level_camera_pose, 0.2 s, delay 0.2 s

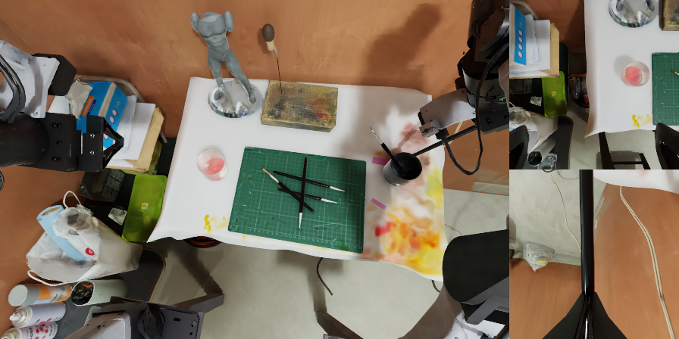R 380 439 258, 59 81 5, -13 3 99, 4. L -275 337 188, 7 88 47, 99 0 -15, 98. Camera 638, -7 93 36, 100 8 0
R595610314559581505487503599004 L431584297507588547599500485098

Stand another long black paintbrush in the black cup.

R591618315559580507488500599000
